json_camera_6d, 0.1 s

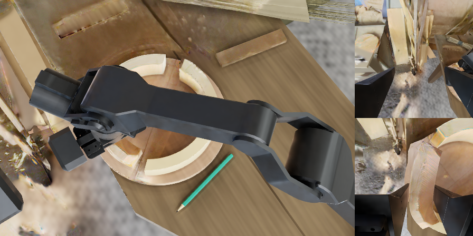R -119 29 777, -14 18 97, 85 -48 21, 31. L -278 88 487, -43 -38 82, 84 -51 20, 86. Camera 789, 0 -40 -92
{"right": {"position": [-0.119, 0.029, 0.777], "rotation": [-0.501, -0.861, 0.089, 0.855, -0.476, 0.207], "gripper": 0.031}, "left": {"position": [-0.278, 0.088, 0.487], "rotation": [-0.344, -0.772, -0.534, 0.836, -0.511, 0.200], "gripper": 0.086}}

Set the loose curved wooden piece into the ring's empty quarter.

{"right": {"position": [-0.119, 0.035, 0.791], "rotation": [-0.505, -0.859, 0.086, 0.852, -0.479, 0.212], "gripper": 0.000}, "left": {"position": [-0.278, 0.088, 0.487], "rotation": [-0.343, -0.772, -0.534, 0.836, -0.511, 0.201], "gripper": 0.086}}
